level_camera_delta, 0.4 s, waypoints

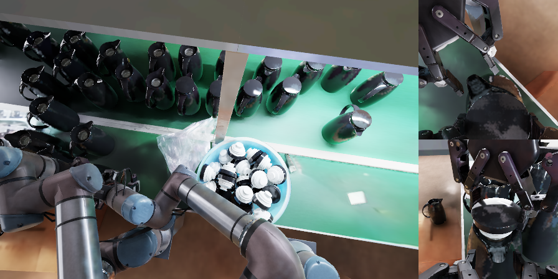R -418 810 47, -74 62 28, 35 1 94, 52. L -478 787 74, 0 100 0, -80 0 -60, 78. Camera 1001, 0 97 26, 100 0 0

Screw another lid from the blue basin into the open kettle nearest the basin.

R495504501500500500460 L500505499500500500482
